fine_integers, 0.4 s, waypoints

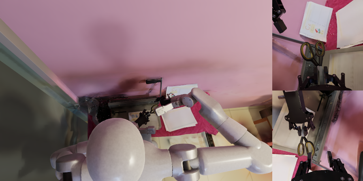R 330 -192 278, 20 54 -81, 81 37 45, 36. L 303 -131 159, 61 -66 -43, -70 -20 -68, 14. Camera 17 -48 1237, 40 -2 -92, -9 -100 -2
32964,-19196,27827,-14432,-25159,-9160,3644,30315,-13122,15907,-17617,19772,-16637,1440

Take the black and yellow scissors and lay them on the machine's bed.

41054,-22694,26929,-19479,-19099,-11927,3756,30306,-13113,15880,-17632,19776,-16624,0
